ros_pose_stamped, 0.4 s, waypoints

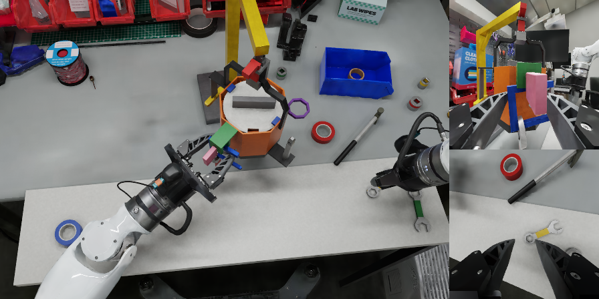R 391 -330 68, 18 24 -95, 21 -96 -21, 33. L 451 21 192, 58 -79 21, -80 -59 -3, 48. Camera 94 51 899, 44 -4 -90, -8 -100 0
right_pose: {position: {x: 0.3913, y: -0.3305, z: 0.0680}, orientation: {x: -0.984, y: -0.093, z: -0.104, w: 0.114}}
right_gripper: {position: 0.0332}
left_pose: {position: {x: 0.4511, y: 0.0206, z: 0.1920}, orientation: {x: 0.555, y: -0.293, z: 0.699, w: 0.342}}
left_gripper: {position: 0.0479}

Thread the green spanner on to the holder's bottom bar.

right_pose: {position: {x: 0.3354, y: -0.4241, z: 0.0685}, orientation: {x: -0.998, y: 0.054, z: 0.010, w: 0.000}}
right_gripper: {position: 0.0339}
left_pose: {position: {x: 0.4511, y: 0.0206, z: 0.1919}, orientation: {x: 0.555, y: -0.292, z: 0.700, w: 0.342}}
left_gripper: {position: 0.0471}
